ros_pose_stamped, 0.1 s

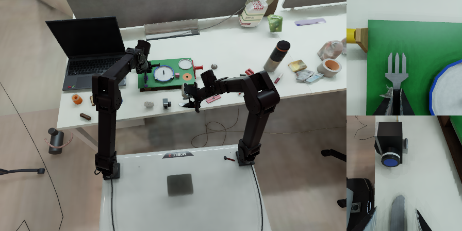R 317 -68 30, 7 75 -66, 99 -11 -1, 44. L 526 132 62, 44 -3 -90, -1 -100 2, 9. Camera -198 31 886, 46 -3 -89, -10 -100 -2
right_pose: {position: {x: 0.3175, y: -0.0676, z: 0.0303}, orientation: {x: -0.680, y: -0.607, z: -0.303, w: 0.279}}
right_gripper: {position: 0.0438}
left_pose: {position: {x: 0.5257, y: 0.1320, z: 0.0623}, orientation: {x: 0.974, y: -0.002, z: 0.228, w: 0.012}}
left_gripper: {position: 0.0093}

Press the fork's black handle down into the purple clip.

right_pose: {position: {x: 0.3176, y: -0.0677, z: 0.0306}, orientation: {x: -0.680, y: -0.607, z: -0.303, w: 0.278}}
right_gripper: {position: 0.0439}
left_pose: {position: {x: 0.5235, y: 0.1319, z: 0.0512}, orientation: {x: 0.975, y: -0.002, z: 0.221, w: 0.012}}
left_gripper: {position: 0.0000}
